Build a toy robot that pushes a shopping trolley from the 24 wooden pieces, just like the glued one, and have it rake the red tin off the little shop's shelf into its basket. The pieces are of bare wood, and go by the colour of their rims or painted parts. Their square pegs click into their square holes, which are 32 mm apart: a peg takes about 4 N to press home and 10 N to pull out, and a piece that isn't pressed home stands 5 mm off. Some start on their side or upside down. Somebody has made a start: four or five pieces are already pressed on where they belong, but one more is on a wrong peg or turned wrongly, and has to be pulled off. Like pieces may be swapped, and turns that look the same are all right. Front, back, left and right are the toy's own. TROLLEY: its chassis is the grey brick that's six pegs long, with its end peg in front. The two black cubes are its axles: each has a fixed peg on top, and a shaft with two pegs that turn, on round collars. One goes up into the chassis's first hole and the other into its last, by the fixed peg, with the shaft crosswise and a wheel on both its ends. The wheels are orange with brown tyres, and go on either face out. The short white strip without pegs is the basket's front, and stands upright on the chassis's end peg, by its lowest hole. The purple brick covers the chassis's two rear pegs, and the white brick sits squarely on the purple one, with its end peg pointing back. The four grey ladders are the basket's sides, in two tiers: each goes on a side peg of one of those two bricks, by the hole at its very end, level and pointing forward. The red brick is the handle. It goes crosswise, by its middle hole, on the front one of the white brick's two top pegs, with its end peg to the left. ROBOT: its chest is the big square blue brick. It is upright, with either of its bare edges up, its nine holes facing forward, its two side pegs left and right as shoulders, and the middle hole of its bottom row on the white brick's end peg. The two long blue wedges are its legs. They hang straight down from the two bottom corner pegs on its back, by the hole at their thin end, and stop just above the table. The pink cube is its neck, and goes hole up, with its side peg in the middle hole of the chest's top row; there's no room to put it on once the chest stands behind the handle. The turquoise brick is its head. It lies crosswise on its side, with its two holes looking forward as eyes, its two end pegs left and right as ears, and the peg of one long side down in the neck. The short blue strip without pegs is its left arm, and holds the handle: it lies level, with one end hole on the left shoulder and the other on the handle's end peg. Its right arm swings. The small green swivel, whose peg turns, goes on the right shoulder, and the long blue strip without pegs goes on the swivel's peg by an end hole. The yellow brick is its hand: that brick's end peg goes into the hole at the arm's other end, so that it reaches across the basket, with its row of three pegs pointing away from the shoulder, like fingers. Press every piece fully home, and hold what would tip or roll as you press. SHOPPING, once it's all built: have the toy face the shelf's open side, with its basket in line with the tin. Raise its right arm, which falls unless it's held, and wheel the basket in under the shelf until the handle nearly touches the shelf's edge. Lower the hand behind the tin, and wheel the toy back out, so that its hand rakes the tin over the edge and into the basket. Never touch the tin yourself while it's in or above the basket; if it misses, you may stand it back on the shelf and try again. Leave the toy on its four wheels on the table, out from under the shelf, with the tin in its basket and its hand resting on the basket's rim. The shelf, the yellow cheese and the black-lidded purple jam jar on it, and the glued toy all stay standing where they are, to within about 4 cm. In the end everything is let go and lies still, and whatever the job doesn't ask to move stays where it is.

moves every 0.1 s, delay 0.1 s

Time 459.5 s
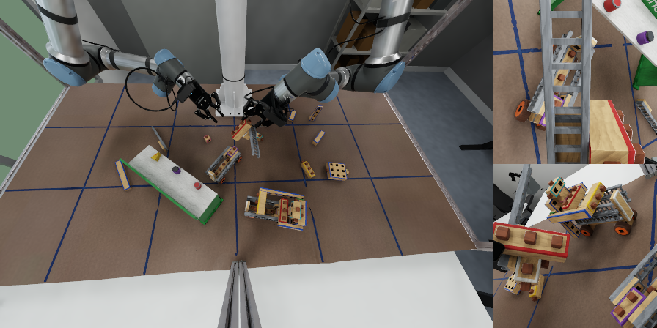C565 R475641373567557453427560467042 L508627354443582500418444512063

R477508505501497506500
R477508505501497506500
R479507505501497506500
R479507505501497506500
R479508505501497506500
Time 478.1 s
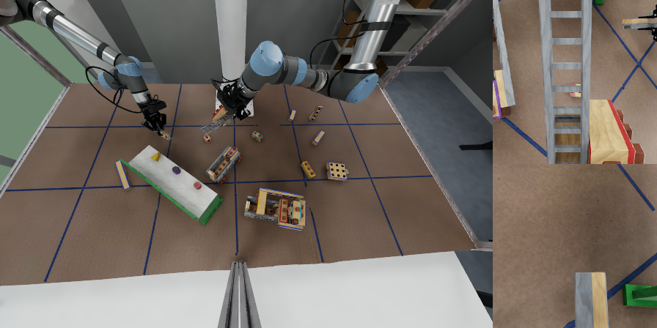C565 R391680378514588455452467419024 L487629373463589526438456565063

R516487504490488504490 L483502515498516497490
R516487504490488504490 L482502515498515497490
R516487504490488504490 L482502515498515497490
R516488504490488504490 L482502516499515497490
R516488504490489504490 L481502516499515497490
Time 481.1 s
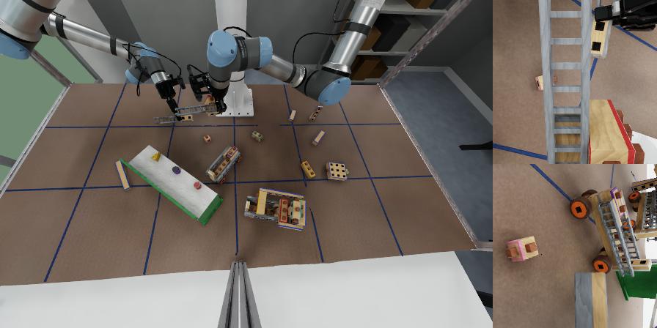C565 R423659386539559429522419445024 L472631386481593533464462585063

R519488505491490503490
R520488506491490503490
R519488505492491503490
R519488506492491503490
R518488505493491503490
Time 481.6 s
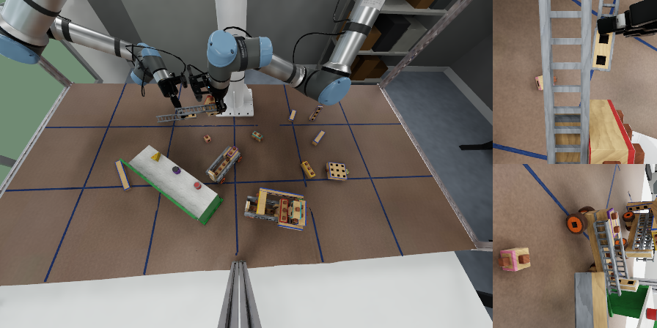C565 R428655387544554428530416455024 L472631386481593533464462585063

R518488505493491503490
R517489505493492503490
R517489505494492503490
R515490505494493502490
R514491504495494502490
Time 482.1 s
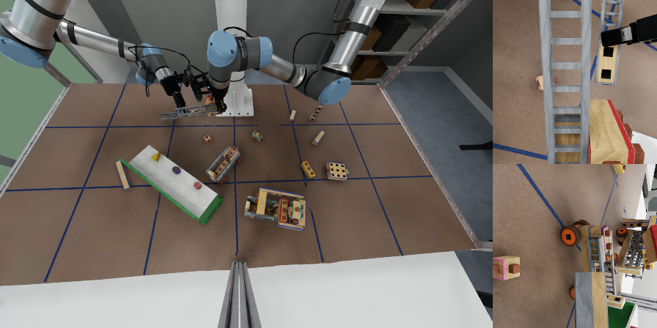C565 R433652388548550428536414464024 L472631386481593533464462585063

R512492504495495502490
R511492503496496502490
R510493503497496501490
R509493503497497501490
R508494503498497501490
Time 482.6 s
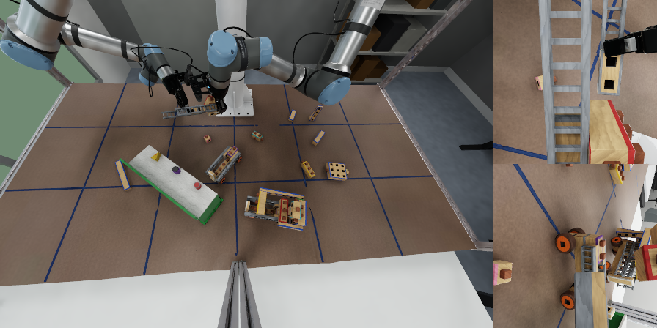C565 R437649389551548428539413470024 L472631386481592533464462585063

R508494503498497501490
R507494502498497500490
R507494502498498500490
R506495502
R505496502499498500490
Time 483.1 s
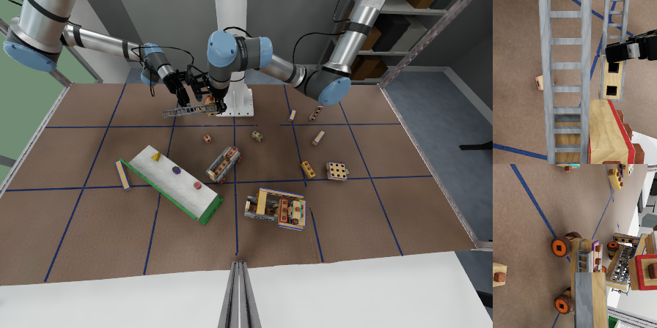C565 R439648390552547429541413473024 L472631386481592533464462585063

R505496502
R504496502499498500490
R505497502
R504496502
R504496502499499500490
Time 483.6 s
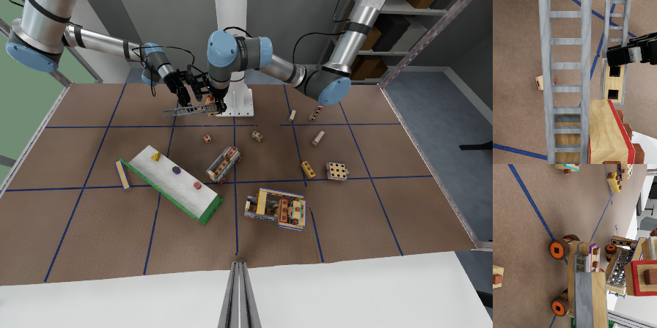C565 R440647390553546429542413475024 L472631386481592533464462585063

R504496502
R504496501499498500490
R504496501
R504496501499498500490
R504496501
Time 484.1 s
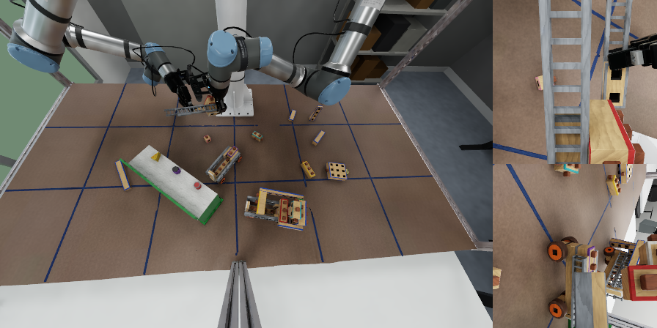C565 R441647391554546430543413476024 L472631386481592533464462585063

R504497500
R503497500
R502498500
R501498500
R501498500
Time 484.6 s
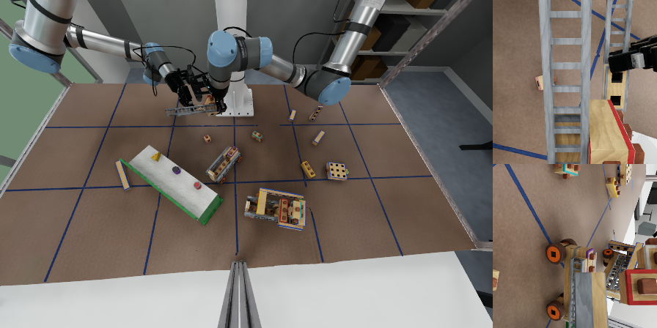C565 R442646391555545430543413477024 L472631386481592533464462585063

hold
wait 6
R504502496
R508504492
R512506488
R514508486
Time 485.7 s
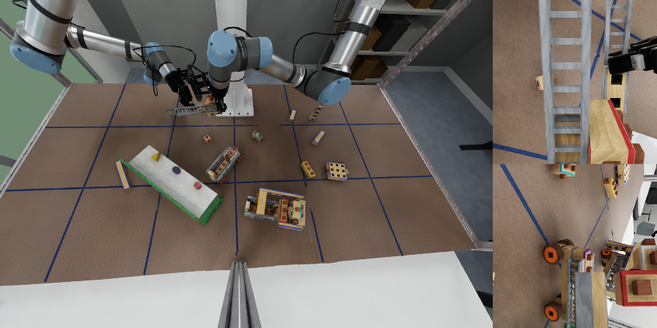C565 R443646390555545430542412477024 L472631386481592533464462585063

R511507488
R512507488
R512508487
R513508487
R513508486
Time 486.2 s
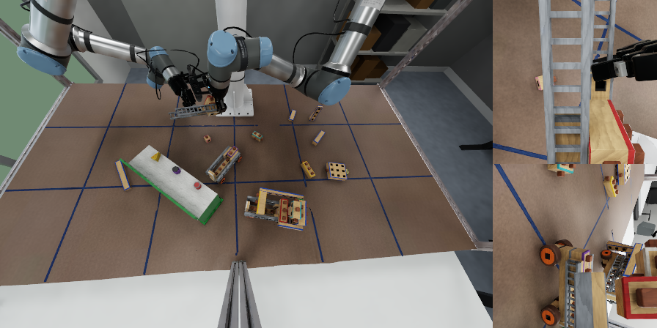C565 R448648385555545430542412477024 L472631386481592533464462585063

R513508487
R511507488
R510505489500499500490
R509503491
R509501491
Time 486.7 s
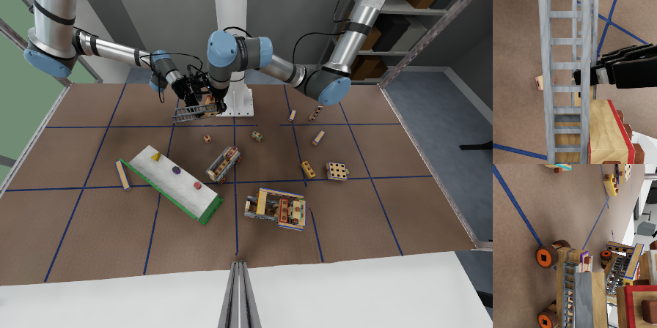C565 R451649382555545430542412477024 L472631386481592533464462585063

R508499492
R508499493
R507499494
R506500495
R506496495
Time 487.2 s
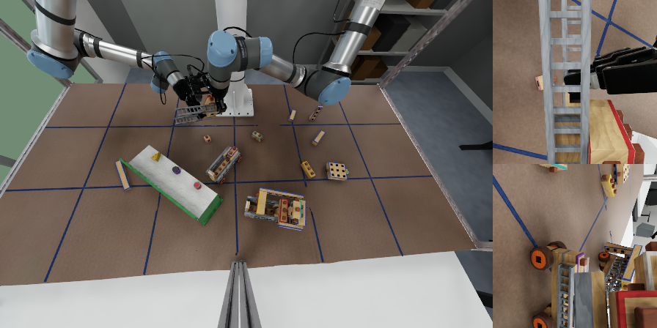C565 R453648380556545430542412477024 L472631386481592533464462585063

R507492494
R507489495
R507487495
R505490497
R504493498
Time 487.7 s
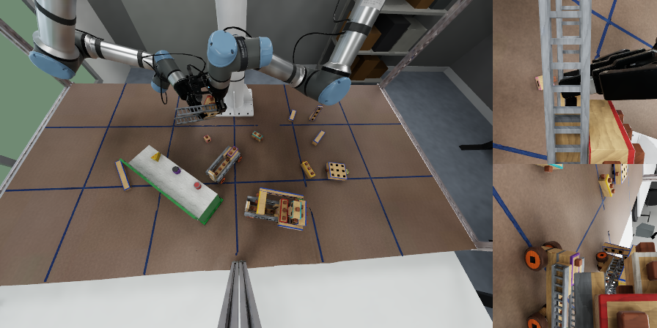C565 R455646379556545430543412477024 L472631386481592533464462585063

R502496499
R501498499
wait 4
R500500499
R500499498
hold
R501499499
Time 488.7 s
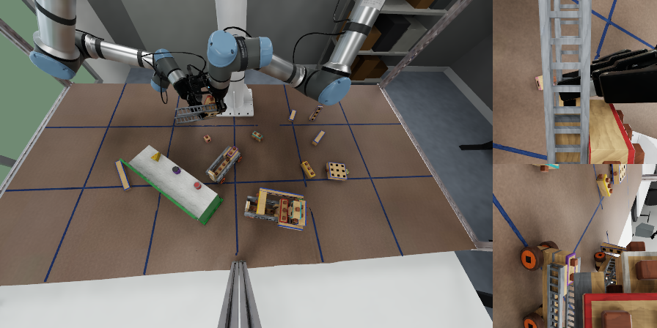C565 R456645378556545430543412477024 L472631386481592533464462585063

R501498499
R501498500
R501497499
R502497499
R502497499
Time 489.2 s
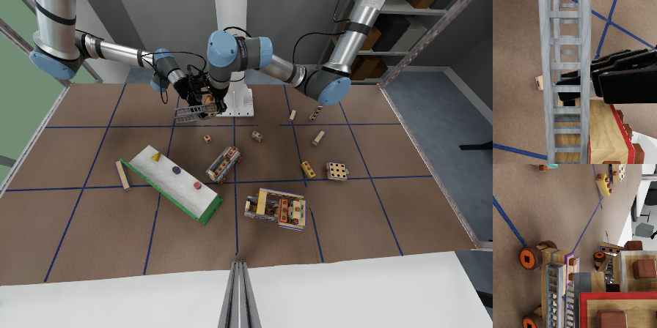C565 R456644378556545430543412477024 L472631386481592533464462585063

R502497499
R502496499
R502496500
R501496500
R500500500
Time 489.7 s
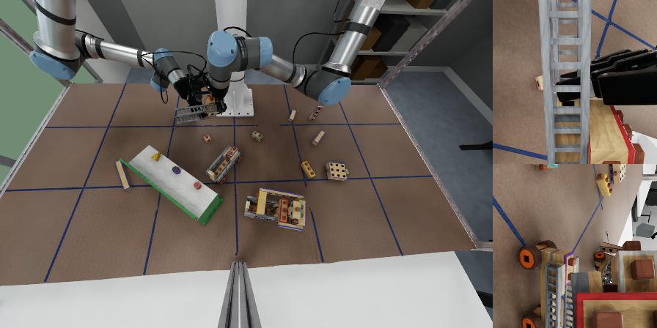C565 R456644378555546430543413477024 L472631386481592533464462585063

hold
hold
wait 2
R499502500
R499503501
R499503501
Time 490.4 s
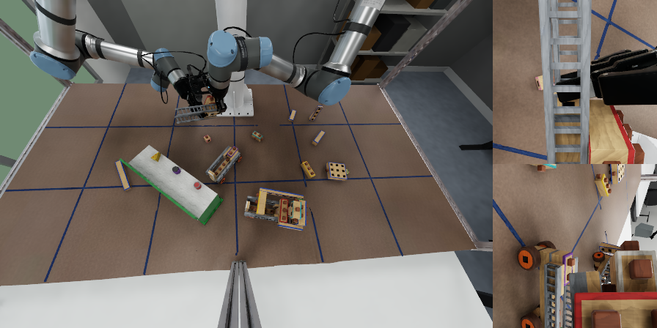C565 R456644377556545430542412477024 L472631386481592533464462585063

R499502501
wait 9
R500500500
R500501501
hold
R499502501501499499490
R499502502
R499503502
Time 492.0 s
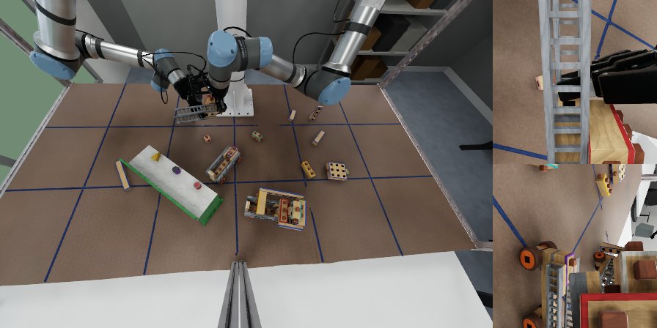C565 R456644378556545431542412477024 L472631386481592533464462585063

R499503501
R499502500
R499501499
R500500499
R500499499
R501498499
R501497499
R501497499
R502495499
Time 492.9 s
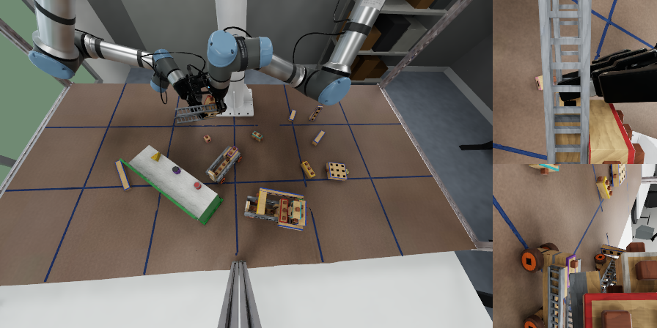C565 R456645378556546431542412477024 L472631386481592533464462585063

R502495499
R502496499
R502497499
R501498499
R501498499
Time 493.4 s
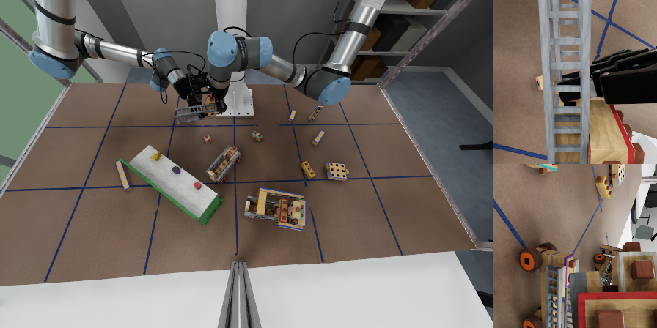C565 R456644378556546431542412477024 L472631386481592533464462585063

R501498499
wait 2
R501499500
R501498500
R501497500
R502496500
R502495499
R502495499
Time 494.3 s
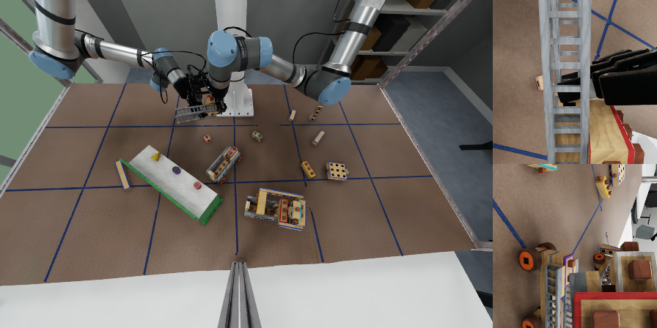C565 R456643378556546431543413477024 L472631386481592533464462585063

R503494499
R503494499
R503494499
R503494499
R503494499
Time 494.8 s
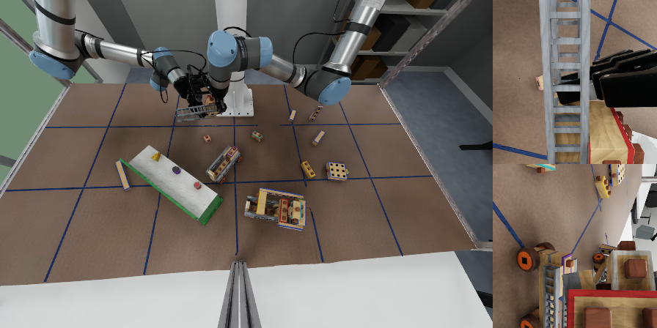C565 R457642377556546431543413477024 L472631386481593533464462585063

R503494499
R502495499
R501497500
R501497500
R501498500
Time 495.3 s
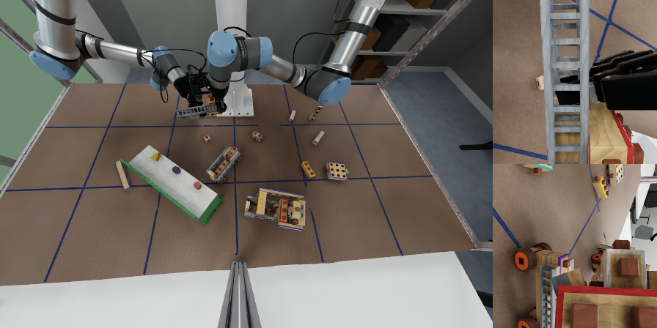C565 R457641377556546431543413477023 L472631386481593533464462585063

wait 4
R501498500
R501497500
R501497500
R501497500
R501497500
R501497500
R501497500
R501497500
R501497500
R501497500
R500498500
R500499500
R499500501
R499502501
R498503501
R497505502
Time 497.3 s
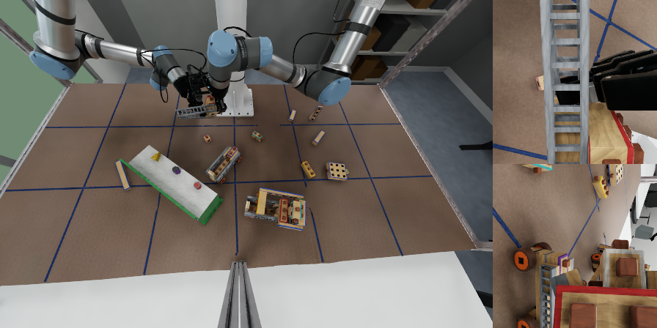C565 R457641377556546431543413477023 L472631386481593533464462585063

R496508502
R495510503
R495510503
R495510503
R496509503
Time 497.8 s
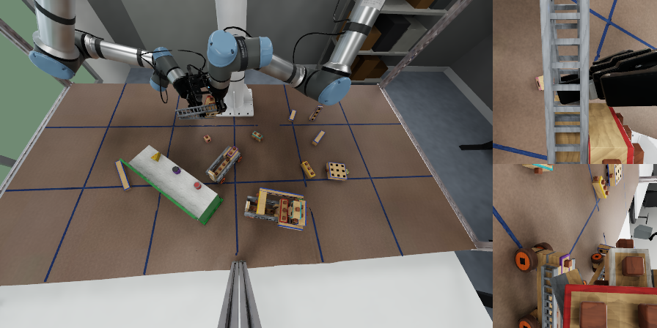C565 R457643378557545431542412477023 L472631386481593533464462585063

R496509503
R496509502
R496509502
R496508502
R496508502
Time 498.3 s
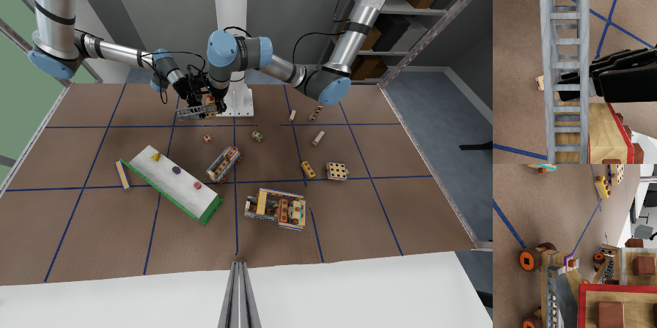C565 R456644378557545431542412477023 L472631386481592533464462585063

R496507502
R497507502
R497507502
R497507502
R497506502
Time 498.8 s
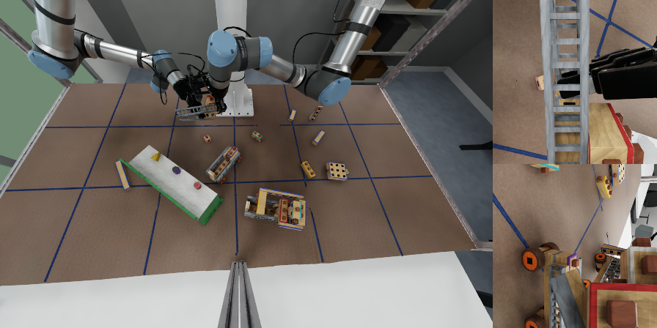C565 R455646378557545431542412477023 L472631386481593533464462585063

R497506502
R497506502
R497506502
R497506502
R497506502
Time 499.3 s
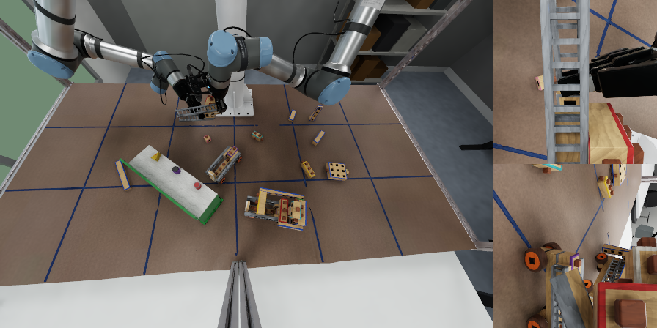C565 R455647379557545431542412477023 L472631386481593533464462585063

R497506502
R498506502
R498505501
R498504501
R498503501
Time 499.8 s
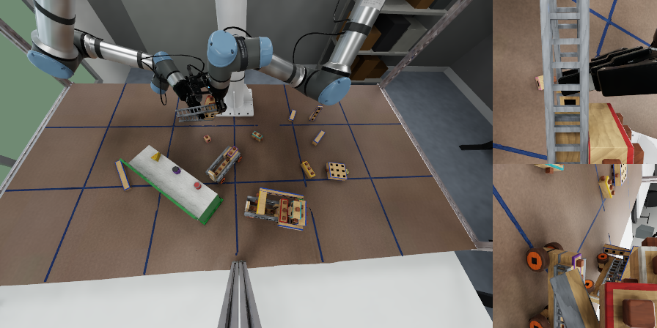C565 R454648379557545431542412477023 L472631386481593533464462585063

R499503501
R499503501
R499502501
hold
hold
hold
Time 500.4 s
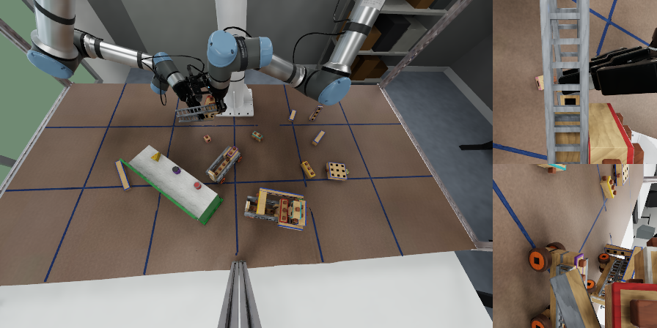C565 R454649379556545431542412477023 L472631386481593533464462585063

hold
R496503501501499502490 L506501500
R491506503503499505490 L512501499
R486510505504499507490 L517502499
R483511506505499508490 L521501498499501500490
R481512506506500509490 L523502497
R485509504504500507490 L518501498
R487508504504500507490 L519501497499500499490
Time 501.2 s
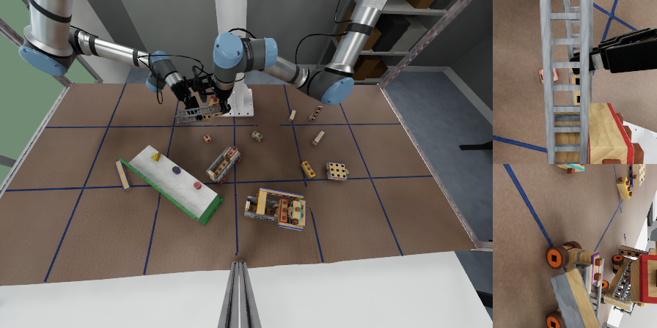C565 R449652381553553434549417473023 L478632385481593532464463586063

R488507503504500507490 L519501497
R488507504504500507490 L521502497498500499490
R487507504505499508490 L523502497
R487507504505499508490 L524502497
R487507504505499508490 L525502496498500499490
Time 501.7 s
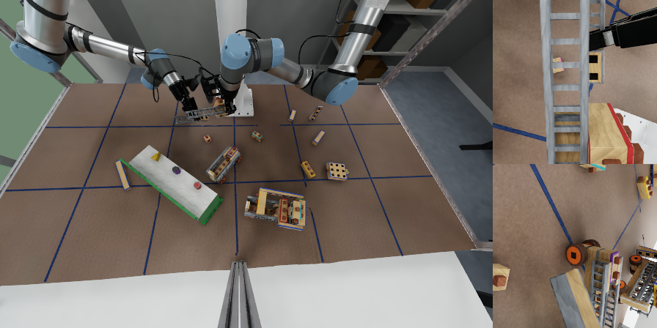C565 R445655382549560437556422470023 L484633385482593532464464586063

R487507504504500508490 L526502496
R489505503504500507490 L521502496
R489505503503500507490 L521502496498500499490
R489505503504500507490 L521502496
R489505503504500507490 L523502496497500499490
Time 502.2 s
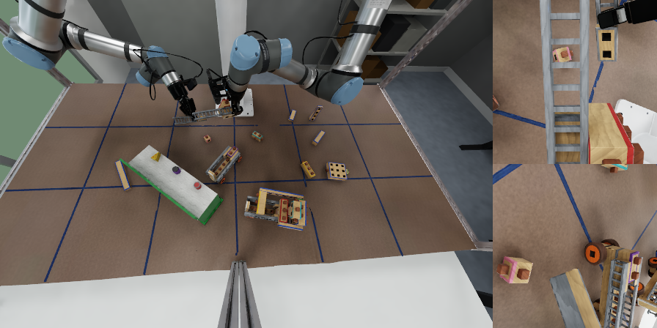C565 R442657384545566440562428467023 L490633384482594530464465586063

R489505503504500507490 L524502496497500499490
R488505503504499507490 L525503496497500499490
R488505503505499508490 L525503496497500499490
R488506503505499508490 L525503496
R490505503504500507490 L521502496
